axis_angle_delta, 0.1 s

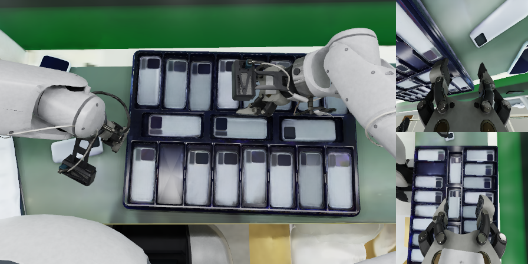R 373 -266 170, 0 71 -70, 100 0 0, 67. L 310 36 88, 0 1 -100, 44 90 1, 63. Camera 151 -196 900, 19 3 -98, 0 -100 -3

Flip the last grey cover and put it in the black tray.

right position: 0.0 0.0 0.0; rotation: 0.05 -0.57 0.82 0.1; gripper: 6.8
left position: -0.5 1.4 0.0; rotation: -0.07 0.02 1.00 9.7; gripper: 6.4
